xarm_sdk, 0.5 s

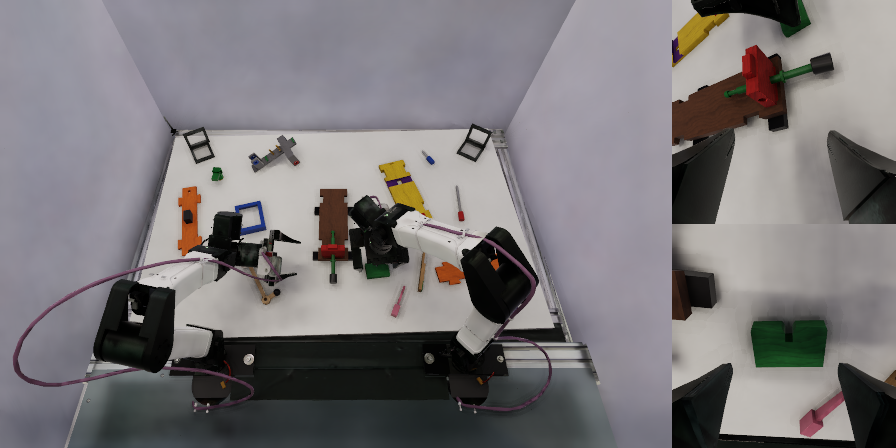R 236 -106 46, 25 3 -97, 13 -99 0, 88. L 232 111 97, 5 -95 -30, -88 10 -46, 78. Camera -184 -1 961, 51 1 -86, 0 -100 -1
right.set_servo_cartesian([236.2, -105.6, 45.7, 179.8, -14.7, 7.3])
right.set_gripper_position(795)
left.set_servo_cartesian([232.3, 111.1, 96.7, -123.2, -56.4, -148.1])
left.set_gripper_position(705)

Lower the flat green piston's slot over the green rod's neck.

right.set_servo_cartesian([238.8, -106.5, 20.4, 179.9, -15.0, 7.1])
right.set_gripper_position(803)
left.set_servo_cartesian([232.2, 111.1, 96.9, -123.2, -56.4, -148.1])
left.set_gripper_position(714)
